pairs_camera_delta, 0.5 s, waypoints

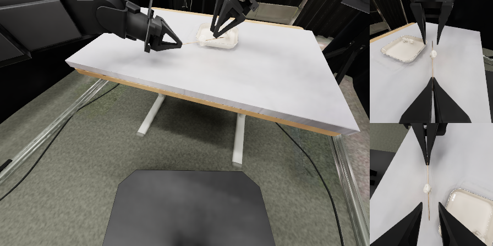R 89 -266 335, -50 49 71, -13 -86 50, 33. L -20 -234 346, 88 10 46, 17 85 -50, 1. Base. Camera 226, 1 -51 -86

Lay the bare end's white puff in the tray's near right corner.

R: position x=-36 y=+22 z=+14 rotation rx=-0.1 ry=+0.5 rz=-2.0 grip=+1 | L: position x=+0 y=+0 z=+0 grip=-1 | base forward=+0 left=+0 turn_left=+0.0
